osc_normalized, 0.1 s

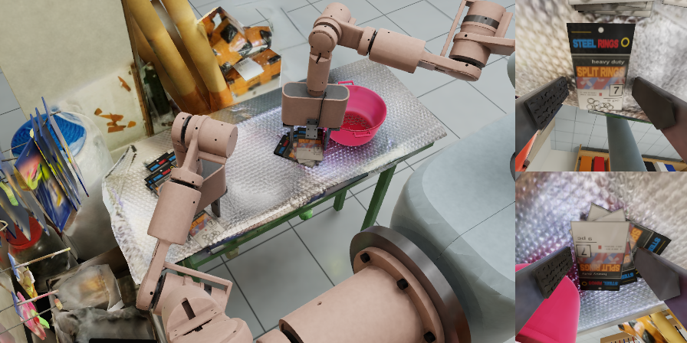R 519 -99 32, 0 0 -100, 59 81 0, 78. L 454 244 19, 0 0 -100, 22 -98 0, 81. Camera -88 414 959, 51 -31 -80, -51 -86 0

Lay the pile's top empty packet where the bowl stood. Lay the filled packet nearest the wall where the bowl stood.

[0.001, -0.001, -0.007, 0.000, 0.000, 0.000, -0.85, 0.002, -0.003, -0.006, 0.000, 0.000, 0.000, -0.99]
